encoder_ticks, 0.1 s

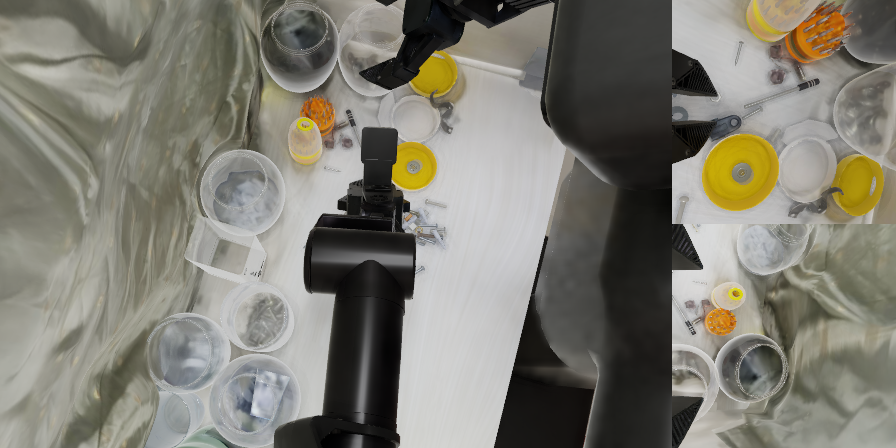R joints 38 -9 -3 -158 -1 79 8, 267 -240 268, 56 5 -83, 14 -99 3, 103. L joints -28 18 -87 -88 30 43 6, 209 -111 43, 12 -47 -88, -97 -26 0, 23. Camera 183 169 1049, 6 -20 -98, -96 -29 0
2481,1950,2011,254,2034,2941,2135,103,1729,2256,1059,1043,2387,2543,2113,23

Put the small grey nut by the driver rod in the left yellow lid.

2481,1950,2011,254,2034,2941,2135,103,1721,2258,1061,1051,2388,2539,2103,21
